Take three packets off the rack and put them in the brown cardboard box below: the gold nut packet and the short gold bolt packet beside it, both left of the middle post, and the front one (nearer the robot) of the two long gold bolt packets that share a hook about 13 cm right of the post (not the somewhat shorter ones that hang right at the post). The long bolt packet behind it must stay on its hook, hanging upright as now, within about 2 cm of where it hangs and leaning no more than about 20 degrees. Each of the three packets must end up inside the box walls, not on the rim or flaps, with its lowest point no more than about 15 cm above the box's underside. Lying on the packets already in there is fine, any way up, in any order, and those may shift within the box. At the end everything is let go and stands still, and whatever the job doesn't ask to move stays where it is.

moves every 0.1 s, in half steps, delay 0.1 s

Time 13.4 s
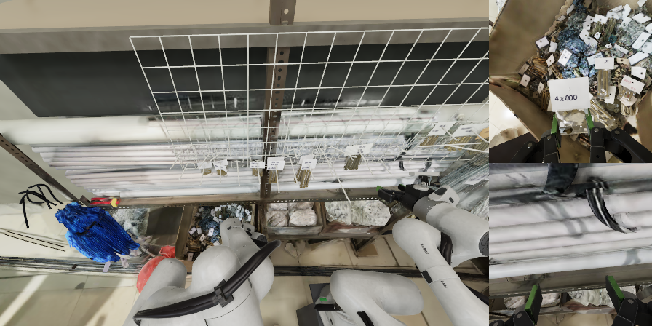C549 R645672361498554584600497504087e604644199 L472778343454583532577520560037e488629262

L468566518495502481490
L474548517496500487490
L483544517496502487490
L482550515497504484490
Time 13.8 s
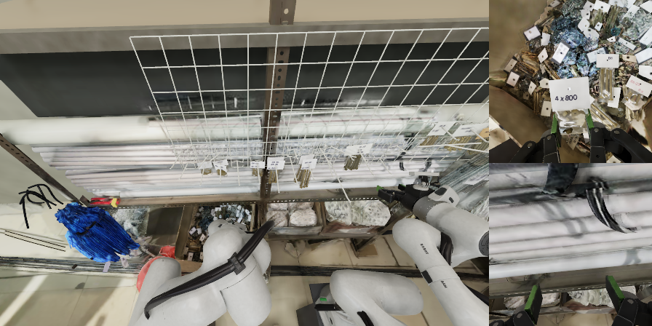C549 R645672361498554584600497504087e604644199 L467789346463588530579514559037e492636276

L467566520497502480490
L473548519497500484490
L489544518498502488490
L490546514498504490490
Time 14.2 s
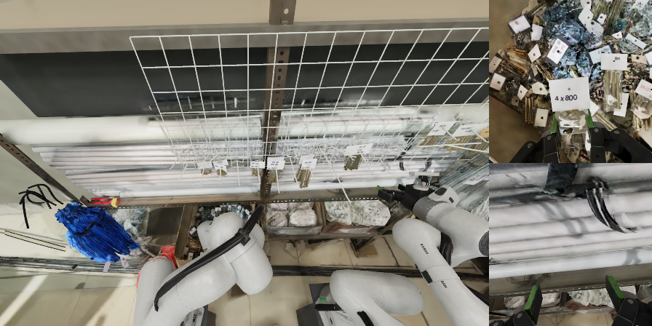C549 R645672361498554584600497504087e604644199 L461800349473592528581506558037e493645291

L482556513498502488490
L481546517498500488490
L494524513499500492490
L501518508
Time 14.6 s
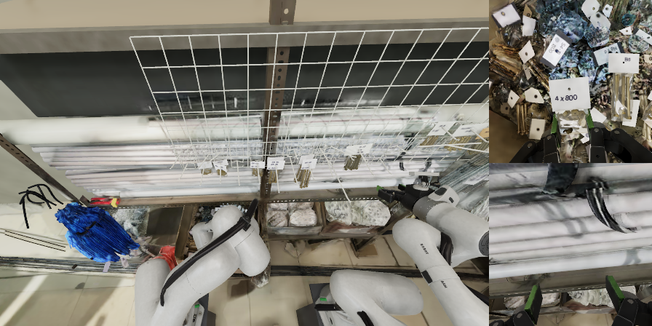C549 R645672361498554584600497504087e604644199 L457809351480594527582501558037e493655302

L503520506
L501524508
L501518508
L501512508
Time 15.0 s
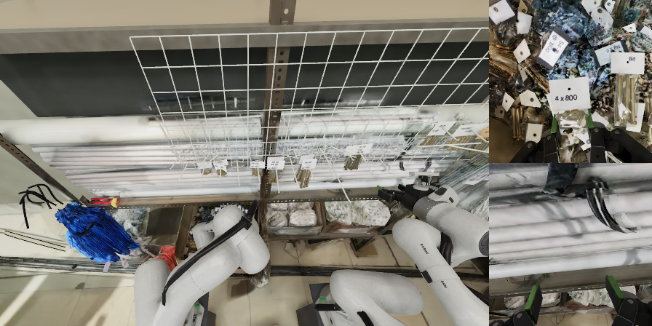C549 R645672361498554584600497504087e604644199 L457813352480594527582501557037e493659304

L499512508
L501514508
L501512506502500498514
L503508506502500500511e507516495
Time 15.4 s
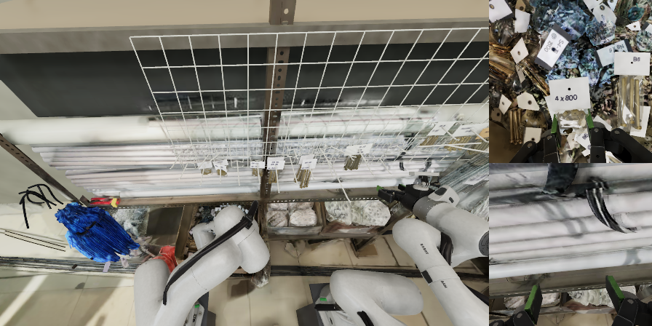C549 R645672361498554584600497504087e604644199 L457816352481594527582501557037e494662305

L501504504502500500511e507512493
L503500506500502500505
L503496506
L501496506
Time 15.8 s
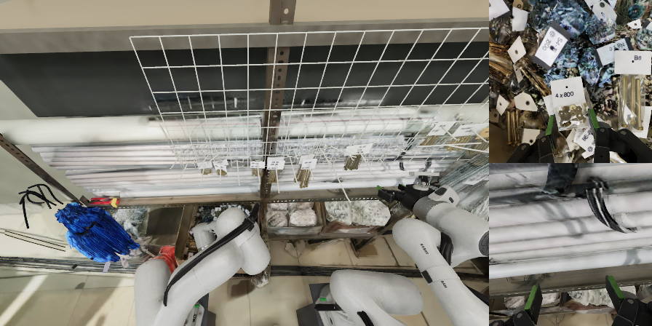C549 R645672361498554584600497504087e604644199 L457817352481594527582500557048e495664305

L501498504
L503498504
hold
hold
